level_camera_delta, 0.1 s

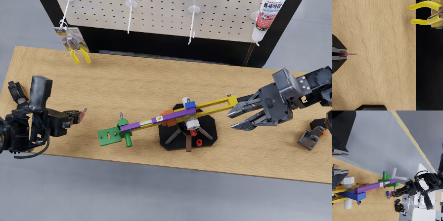R 167 747 265, -81 55 -19, -23 1 97, 23. L -264 921 338, 43 78 46, 89 -27 -37, 6. Camera 1164, 0 93 36, 100 0 0

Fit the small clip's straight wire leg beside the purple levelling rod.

R508499497500500500501 L503484504495493496494
